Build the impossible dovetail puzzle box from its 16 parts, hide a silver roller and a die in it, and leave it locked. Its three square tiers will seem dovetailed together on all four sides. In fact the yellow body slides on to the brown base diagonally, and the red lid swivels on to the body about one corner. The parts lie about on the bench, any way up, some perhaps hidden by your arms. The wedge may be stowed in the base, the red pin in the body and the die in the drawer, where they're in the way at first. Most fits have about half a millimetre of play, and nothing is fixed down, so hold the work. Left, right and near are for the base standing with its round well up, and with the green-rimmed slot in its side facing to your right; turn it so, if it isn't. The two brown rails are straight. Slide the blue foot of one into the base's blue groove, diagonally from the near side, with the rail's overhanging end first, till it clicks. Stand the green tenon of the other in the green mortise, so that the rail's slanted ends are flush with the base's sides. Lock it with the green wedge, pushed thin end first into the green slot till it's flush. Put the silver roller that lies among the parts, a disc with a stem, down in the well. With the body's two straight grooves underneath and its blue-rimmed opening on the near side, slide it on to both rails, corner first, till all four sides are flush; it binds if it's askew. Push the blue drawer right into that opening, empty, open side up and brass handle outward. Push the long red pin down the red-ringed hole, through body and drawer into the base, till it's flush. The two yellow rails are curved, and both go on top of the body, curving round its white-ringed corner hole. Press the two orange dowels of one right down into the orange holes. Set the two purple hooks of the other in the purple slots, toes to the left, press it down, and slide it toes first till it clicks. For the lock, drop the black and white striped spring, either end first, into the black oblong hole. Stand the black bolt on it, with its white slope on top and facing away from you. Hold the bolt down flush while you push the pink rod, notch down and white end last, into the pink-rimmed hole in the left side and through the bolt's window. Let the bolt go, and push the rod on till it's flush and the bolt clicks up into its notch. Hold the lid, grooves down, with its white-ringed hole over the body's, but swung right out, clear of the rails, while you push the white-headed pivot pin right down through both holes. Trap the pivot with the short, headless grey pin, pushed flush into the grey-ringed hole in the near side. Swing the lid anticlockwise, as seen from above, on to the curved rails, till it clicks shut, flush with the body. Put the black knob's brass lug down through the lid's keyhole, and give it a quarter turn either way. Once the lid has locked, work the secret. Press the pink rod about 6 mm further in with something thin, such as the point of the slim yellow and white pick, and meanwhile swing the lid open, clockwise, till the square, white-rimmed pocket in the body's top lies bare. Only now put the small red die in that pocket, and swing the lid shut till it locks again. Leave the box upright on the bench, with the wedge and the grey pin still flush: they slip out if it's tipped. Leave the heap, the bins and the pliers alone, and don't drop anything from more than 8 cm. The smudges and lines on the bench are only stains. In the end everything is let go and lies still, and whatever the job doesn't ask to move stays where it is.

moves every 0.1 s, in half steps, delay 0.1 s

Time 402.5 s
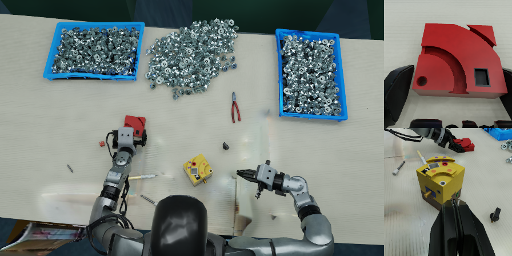C572 R535755298411534530532501595000e576712247 L448790345508549587600500491081e434752262

L506498501
L506498501
L508498501
L506498501
L506498501
L506498501
L506498501
L506498501
L506498501
L504498502
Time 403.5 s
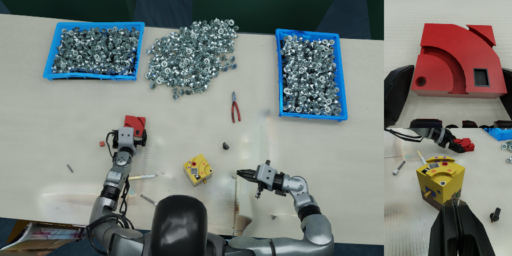C572 R535755298411534530532501595000e576712247 L448790345508549587600500490081e434753262

L504498502
L504498502
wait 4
L500498500500500500460
L500498500500500500460
L500500500500500500460
